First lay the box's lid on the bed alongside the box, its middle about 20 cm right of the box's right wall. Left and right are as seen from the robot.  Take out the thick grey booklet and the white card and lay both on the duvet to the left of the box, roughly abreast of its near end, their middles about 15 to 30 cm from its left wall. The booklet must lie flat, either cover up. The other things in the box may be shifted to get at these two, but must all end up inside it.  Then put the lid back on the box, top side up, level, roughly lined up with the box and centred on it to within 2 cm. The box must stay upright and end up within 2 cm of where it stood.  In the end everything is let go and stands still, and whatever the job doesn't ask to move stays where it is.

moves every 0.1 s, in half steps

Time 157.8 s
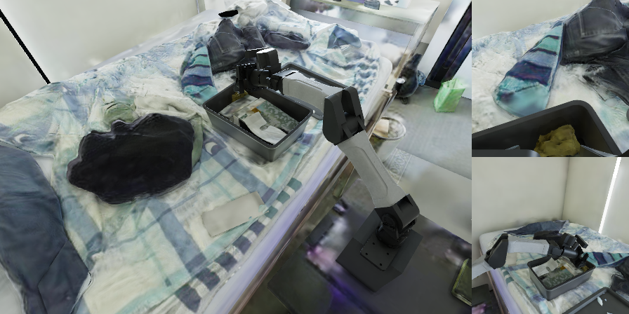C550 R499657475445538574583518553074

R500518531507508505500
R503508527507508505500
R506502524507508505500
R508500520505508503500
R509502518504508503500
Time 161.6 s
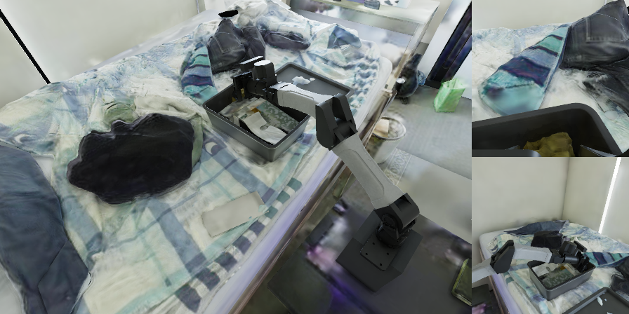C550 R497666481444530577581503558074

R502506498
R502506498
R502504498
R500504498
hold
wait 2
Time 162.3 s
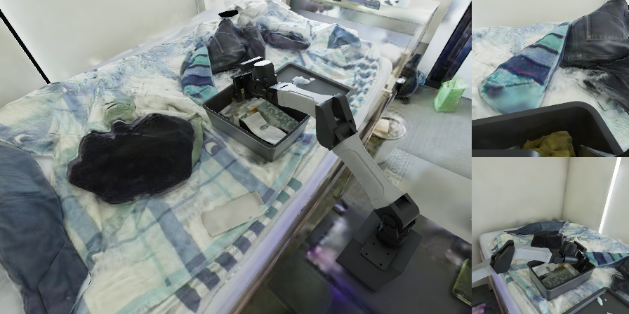C550 R497667480444531576581503558074

hold
hold
hold
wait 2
R500496502502502502480
R500496502502502502480
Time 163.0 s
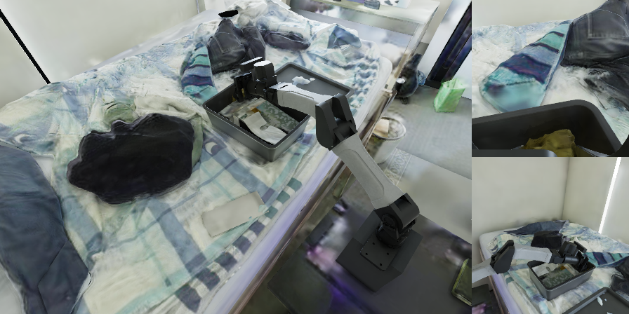C550 R497667480443532576581504559063

R500496502502502502491
R502504500500502500508
R500500500
R500494500
R498482500504500503500
R494468499505498503500
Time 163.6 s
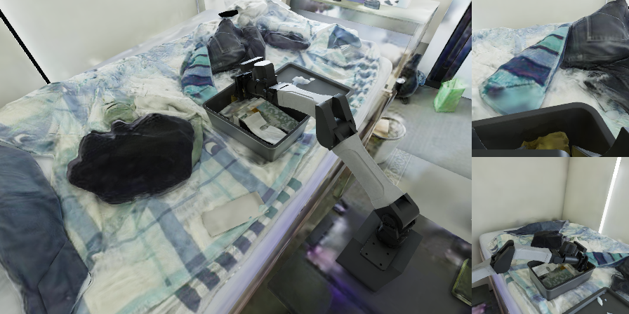C550 R497666480443530577581504558055

R492456498507498505500
R490440498509498506500
R492442498509498506500
R492442498509498506500
R492442498507498505500
R492442498509498506500
R492442498509498506500
R492444498507498505500
R494446499507498505500
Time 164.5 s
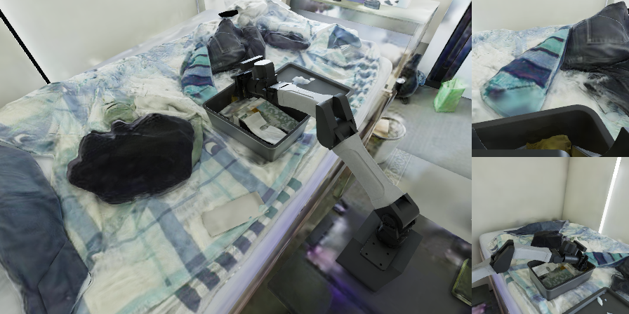C550 R496664480443529577581504559055

R494456499507498505500
R496470499
R498488500
R500506502
R500520500
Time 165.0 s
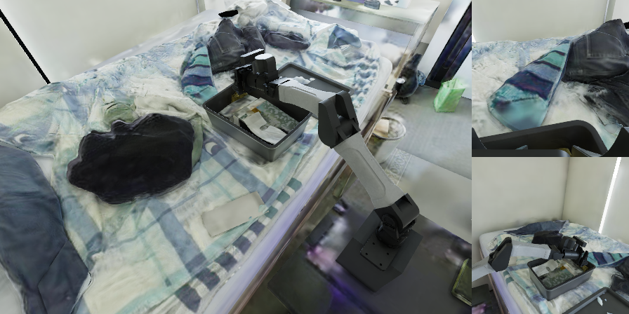C550 R496657480442525577580504559055

R500520500
R500520500
R502514502
R502510502
R502512502
R502512502
R502512502
R502514502496504499519
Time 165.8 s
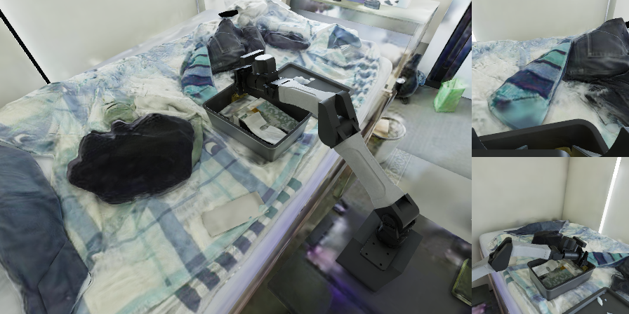C550 R495658480441525577580504560059

R503516505496506499519
R505524505496508501511
R507530507494508501500
R507536507494508499500
R507542507495508497500
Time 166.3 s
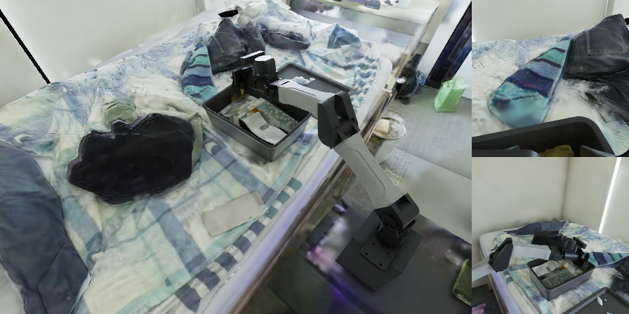C550 R495660480442526577581506559075

R505542505495506497500
R505530505496506497500
R505522505498506498500
R505522505498506498500
R505528505496504497500
